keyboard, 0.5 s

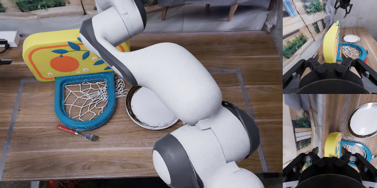R -99 711 685, -5 91 40, 12 41 -90, 85. L -518 799 638, 81 45 39, 37 12 -92, 85. Camera 1042, 0 87 49, 100 0 0

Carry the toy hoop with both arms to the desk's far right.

R> a6 f30 w19 L> d25 f14 w20
